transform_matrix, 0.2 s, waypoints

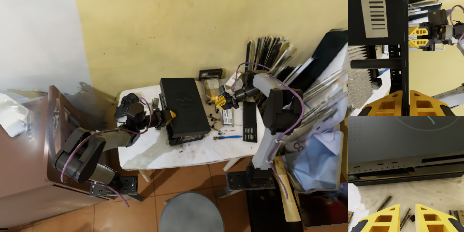R 343 -192 128, -7 83 -55, 100 8 -1, 10. L 269 31 162, 32 -92 -21, 0 -22 97, 2. Camera -141 40 915, 48 -1 -88, -4 -100 0
right matrix: -0.038 0.997 -0.070 0.343 0.545 0.080 0.835 -0.192 0.838 -0.006 -0.546 0.128; gripper: 0.010
left matrix: 0.948 -0.004 0.318 0.269 0.309 -0.224 -0.924 0.031 0.075 0.975 -0.211 0.162; gripper: 0.002

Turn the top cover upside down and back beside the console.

right matrix: -0.036 0.996 -0.078 0.344 0.543 0.085 0.836 -0.186 0.839 -0.012 -0.544 0.100
left matrix: 0.945 -0.004 0.326 0.263 0.317 -0.220 -0.922 0.033 0.075 0.975 -0.207 0.144; gripper: 0.000
